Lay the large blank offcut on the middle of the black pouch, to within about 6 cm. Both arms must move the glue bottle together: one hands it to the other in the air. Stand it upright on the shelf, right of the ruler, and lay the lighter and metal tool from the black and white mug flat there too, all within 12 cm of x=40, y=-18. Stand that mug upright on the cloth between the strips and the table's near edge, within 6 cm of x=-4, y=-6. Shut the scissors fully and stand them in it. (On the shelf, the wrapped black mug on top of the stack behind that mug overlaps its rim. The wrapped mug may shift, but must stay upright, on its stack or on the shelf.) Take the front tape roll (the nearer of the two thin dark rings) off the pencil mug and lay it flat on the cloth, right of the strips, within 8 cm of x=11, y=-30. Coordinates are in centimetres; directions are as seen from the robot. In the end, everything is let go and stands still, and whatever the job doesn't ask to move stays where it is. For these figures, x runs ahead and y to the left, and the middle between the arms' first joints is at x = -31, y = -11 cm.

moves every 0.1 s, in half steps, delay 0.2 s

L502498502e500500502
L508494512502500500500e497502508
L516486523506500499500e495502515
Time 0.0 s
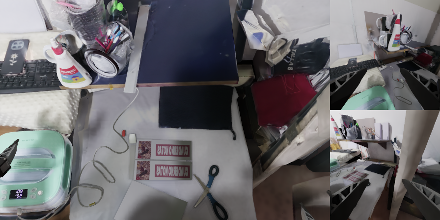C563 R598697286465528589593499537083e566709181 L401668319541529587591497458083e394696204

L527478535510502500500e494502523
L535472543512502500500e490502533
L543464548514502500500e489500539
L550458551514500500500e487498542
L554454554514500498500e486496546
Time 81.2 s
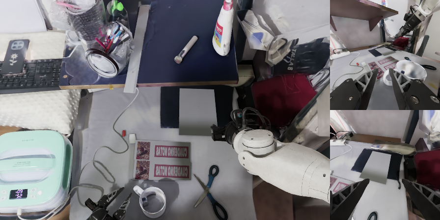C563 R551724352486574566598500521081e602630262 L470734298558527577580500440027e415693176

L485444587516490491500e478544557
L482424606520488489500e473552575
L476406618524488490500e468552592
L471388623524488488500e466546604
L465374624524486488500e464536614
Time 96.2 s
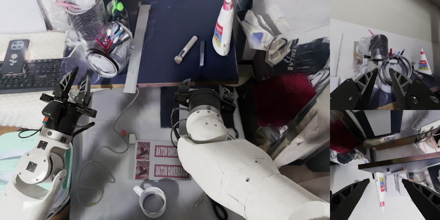C563 R530668356513552584403488522081e550587247 L448656360533474591594500466027e396703235

R522742394415544573500e603586597
R506730371414550577500e605606587
R491700363418556577500e602618570
R486668366424560574500e597624551
R488636382436562568500e586622529
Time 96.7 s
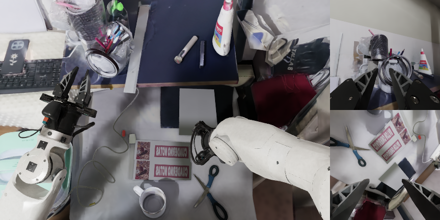C563 R534725331483595526438469572081e573606268 L448656360533474591594500466027e396703235

R494608404446562558500e575610511
R505582426456554543500e559592500
R511560449469542529500e544568493
R511536471483526517500e526542492
R508516489495512507500e511518496
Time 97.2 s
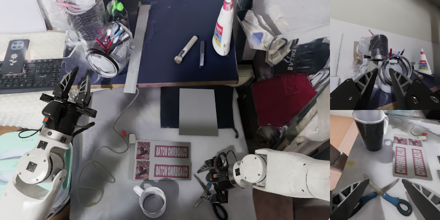C563 R531753306439580501495495600081e592632274 L448656360533474591594500466027e396703235

R504506499
hold
hold
hold
hold
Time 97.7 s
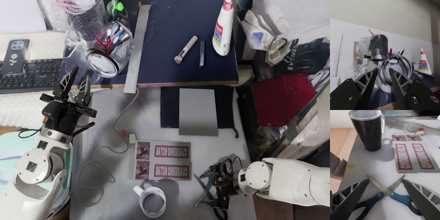C563 R532756303435576503504500600081e595636273 L448656360533474591594500466027e396703235

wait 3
R500504500
R502506502498502498500
R501508506
R503508509500504498500
R501508508
R501508506
R501508506500502500500
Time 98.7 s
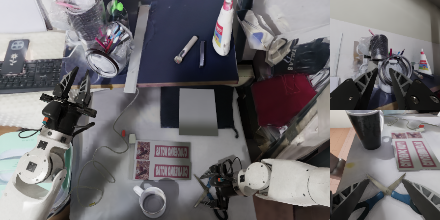C563 R532758303436577503506501600081e595637274 L448656360533474591594500466027e396703235

R501506506
R501504506
R499504508502502500500
R499506508
R499504506
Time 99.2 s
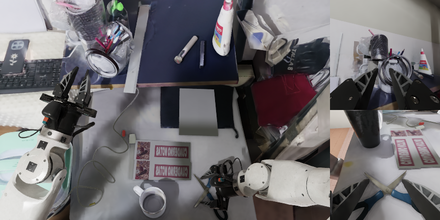C563 R533760304436577504507501600081e595639274 L448656360533474591594500466027e396703235

R499504506
R499504506
R499506504
R499506504
R499504504
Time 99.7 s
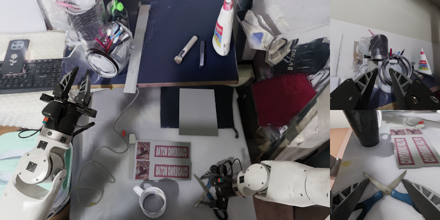C563 R533761304436577504508501600081e595640275 L448656360533474591594500466027e396703235

R499502506
R499504506
R499502506500500500460
R499500504500500498460
R500500502500500498460
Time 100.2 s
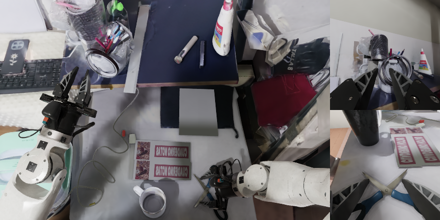C563 R532762304436577505508501600075e594641275 L448656360533474591594500466027e396703235

R500500500500500500460
R500500500500500500463
R500500500500500500476
R500500502500500500487
R500500502500500500488
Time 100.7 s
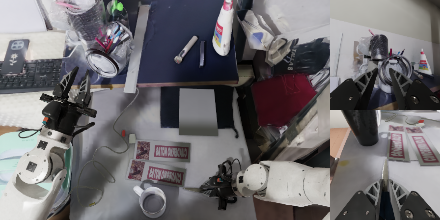C563 R532762304436577505508501600013e594641275 L448656360533474591594500466027e396703235

R500500500500500500488
R500500500500500500538
R500500500500500500538
R502500502500500500529
R502500502500500500509
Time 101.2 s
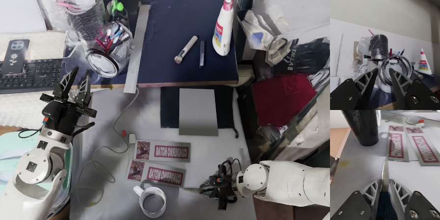C563 R532762304436577505508501600030e594641275 L448656360533474591594500466027e396703235

hold
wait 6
R491490503500500498491
R485478506500500498491
R476476508501502496494
R474482510501502494500
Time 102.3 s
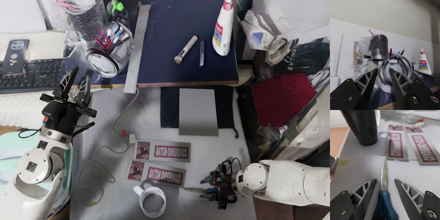C563 R532761305437577505509501600043e594640275 L448656360533474591594500466027e396703235

R470484509501500494500
R472484511499502494500
R472484511499502494500
R481488507
R480494509501500496500
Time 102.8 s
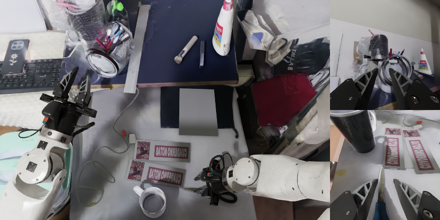C563 R526758308442581506511501599040e590636277 L448656360533474591594500466027e396703235

R478498510499502492500
R469496513499502492500
R472498511499504492500
R474498512499502492500
R474498508499502492500
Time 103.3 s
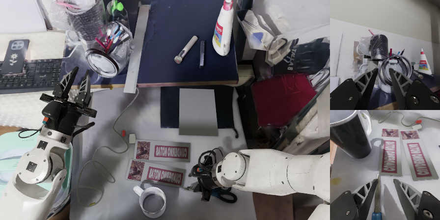C563 R521757311447584507514501599040e585634280 L448656360533474591594500466027e396703235

R478498510501502492500
R485500506
R485500506499500496500
R486502508499502496500
R483500507501502496500
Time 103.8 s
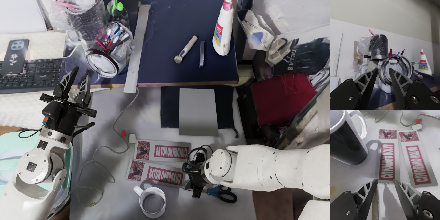C563 R516757313452588507516500599040e580634283 L448656360533474591594500466027e396703235

R487502506501502494500
R487500506
R489500506501500496500
R491502505
R489500504498500498500
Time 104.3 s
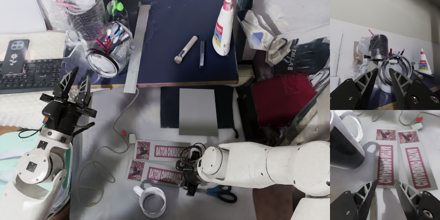C563 R513757315456589508517500599040e577634285 L448656360533474591594500466027e396703235

R493502505498502498500
R491500505
R493502503501500496500
R495500503
R496502501
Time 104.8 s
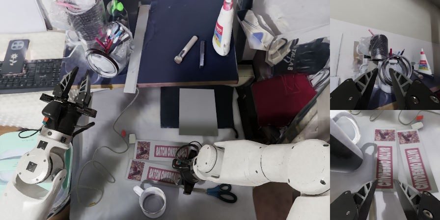C563 R511758316458591508518500598040e574634286 L448656360533474591594500466027e396703235

R498504502
R496506501
R495506503
R495506503500502498500
R496504501
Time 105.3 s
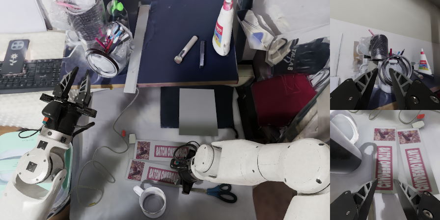C563 R511758316459591508518500598040e573635287 L448656360533474591594500466027e396703235

R496504499
R498506500
R500504502
hold
hold
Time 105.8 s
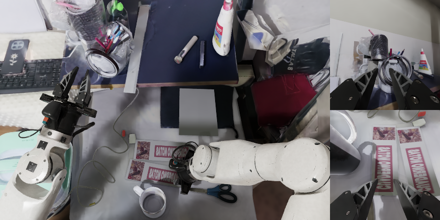C563 R510760316460591508519500598040e572636287 L448656360533474591594500466027e396703235

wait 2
R498502498
R498504500
R498506500
R500506500
R500506500
R500506500
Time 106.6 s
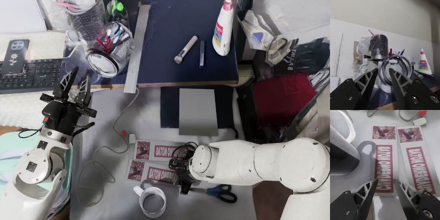C563 R510761316460591508519500598040e572636287 L448656360533474591594500466027e396703235

R500500500
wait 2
R502496498
R502494498
hold
R504500501
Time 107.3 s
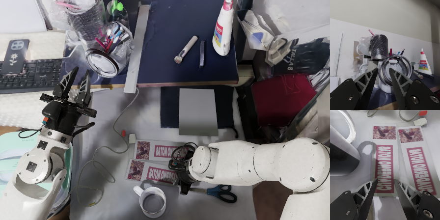C563 R510761316460591508519500598040e572636288 L448656360533474591594500466027e396703235

R504504503500498500500
R507506507500494500500
R510508512500494500500
R512510512498494500500
R510510512498494500500
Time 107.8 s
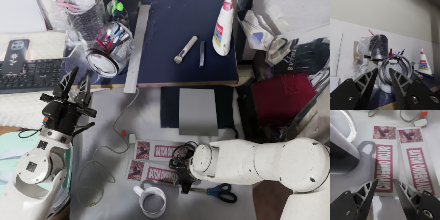C563 R510761317459591507516499599040e572636288 L448656360533474591594500466027e396703235

R512508510
R515508509500496498500
R519506507
R521506508501496496500
R519506505
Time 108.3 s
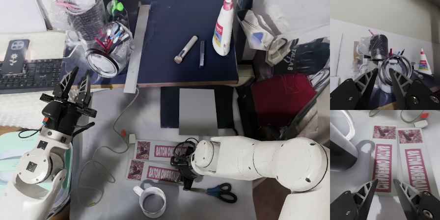C563 R511761319458591504511500599040e571637288 L448656360533474591594500466027e396703235

R519504507501498496500
R517504507
R517504507498498498500
R515504507498496498500
R513504506
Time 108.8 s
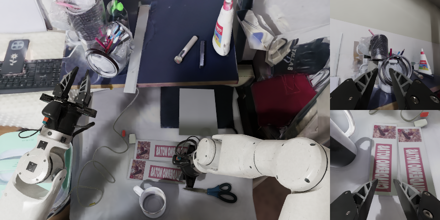C563 R513761320458591503508500600040e571637288 L448656360533474591594500466027e396703235

R511504504500498498500
R511504504500496498500
R511504506
R511504506500498500500
R510504504
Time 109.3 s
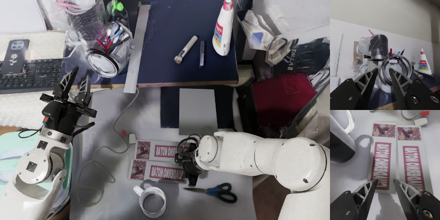C563 R514761322459591502505500600040e571637288 L448656360533474591594500466027e396703235

R511504504500498498500
R511504504
R510504504
R508504501
R506504499
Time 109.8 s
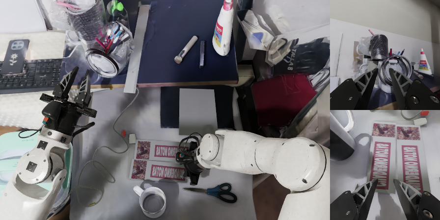C563 R515761323459591502504500600040e571637288 L448656360533474591594500466027e396703235

R506504499
R500500500
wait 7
R502500500
R504500501500498502500
R506500503
R508500503
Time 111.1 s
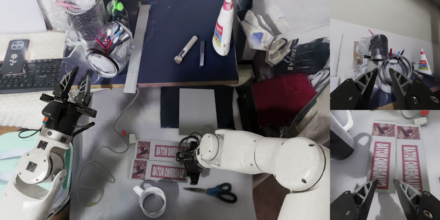C563 R515761323459591501503500600040e571637288 L448656360533474591594500466027e396703235

R508500503500498500500
R508500503
R507502505500498500500
R508502503500496500500
R508502503
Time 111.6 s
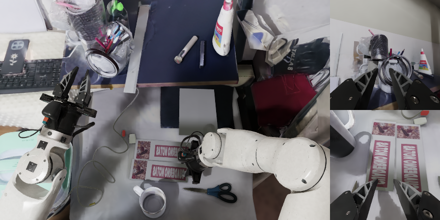C563 R517761324458591501501500600040e571638288 L448656360533474591594500466027e396703235

R508500503
R506502503
R506502503500498500500
R506502501
R504500501
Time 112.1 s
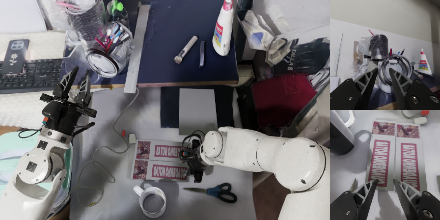C563 R518761324458591500499500600040e571638288 L448656360533474591594500466027e396703235

hold
hold
R500500500
hold
hold
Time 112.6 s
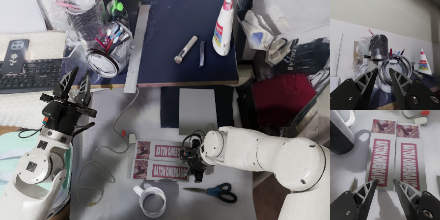C563 R518761324458591500498500600040e571638288 L448656360533474591594500466027e396703235

hold
hold
hold
hold
hold
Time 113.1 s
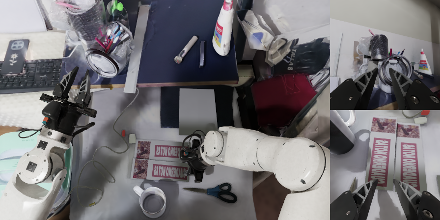C563 R518761324458591500499500600040e571638288 L448656360533474591594500466027e396703235

R500494500
R500490500
R510476490500500502505
R521464481499500504505
R525470482501500504515
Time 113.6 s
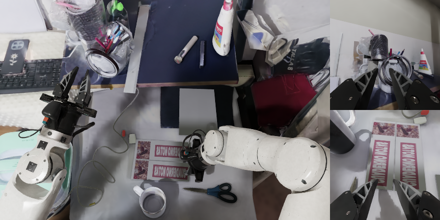C563 R519760324459591500499500600041e572637287 L448656360533474591594500466027e396703235

R521482483501502506513
R519490483501502506507
R519492483501502506500
R517492483501502506500
R519492483501502506500
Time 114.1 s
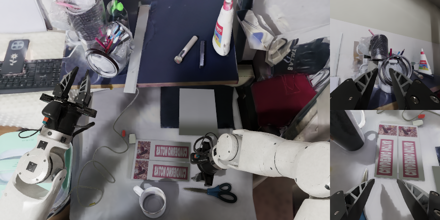C563 R525755320456590500500500600056e579632283 L448656360533474591594500466027e396703235

R510492490
R510496490501502506512
R513498486501502508512
R521502481501504508508
R519500483501504508500
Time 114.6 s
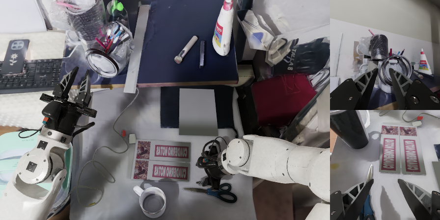C563 R530754316452588501502500600064e584631280 L448656360533474591594500466027e396703235

R519500483501504508500
R519500483501502508500
R519500483501502508500
R510498490501502506500
R508498491501502506506
